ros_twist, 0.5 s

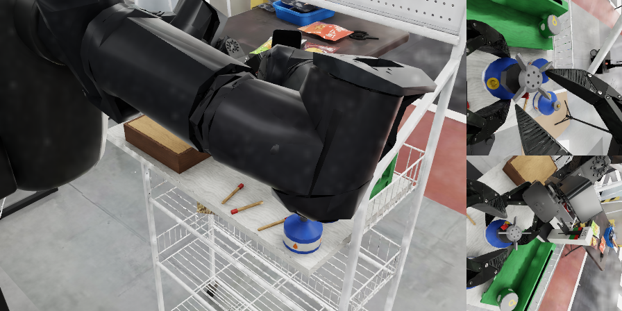R 380 -210 201, 59 41 -70, 56 -83 -1, 59. L 393 -205 120, -7 -71 -70, -100 10 0, 72. Camera -295 -693 720, 61 55 -57, 67 -75 0

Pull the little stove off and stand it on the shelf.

right_twist: {linear: {x: 0.026, y: 0.017, z: -0.030}, angular: {x: 0.01, y: -0.02, z: 0.01}}
right_gripper: {position: 0.044}
left_twist: {linear: {x: 0.000, y: -0.001, z: 0.000}, angular: {x: 0.00, y: 0.00, z: 0.00}}
left_gripper: {position: 0.032}
